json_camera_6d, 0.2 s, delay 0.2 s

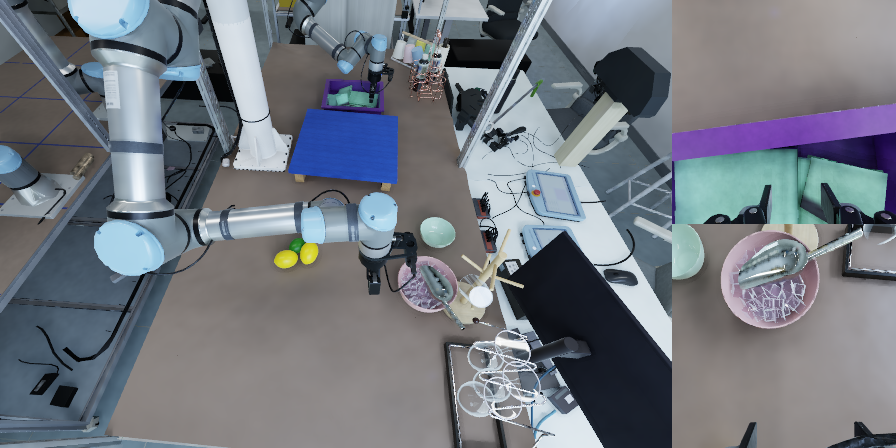R 100 147 817, 5 57 82, 0 82 -57, 88. L 206 -724 1660, -3 57 82, -19 80 -56, 47. Camera 1000, 1 -57 -82
{"right": {"position": [0.100, 0.147, 0.817], "rotation": [0.999, -0.028, -0.042, -0.001, 0.819, -0.574], "gripper": 0.088}, "left": {"position": [0.206, -0.724, 1.660], "rotation": [0.982, 0.170, -0.088, -0.189, 0.804, -0.564], "gripper": 0.047}}

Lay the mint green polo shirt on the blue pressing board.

{"right": {"position": [0.100, 0.147, 0.817], "rotation": [0.999, -0.028, -0.042, -0.001, 0.819, -0.574], "gripper": 0.088}, "left": {"position": [0.205, -0.721, 1.668], "rotation": [0.981, 0.174, -0.080, -0.189, 0.803, -0.565], "gripper": 0.026}}
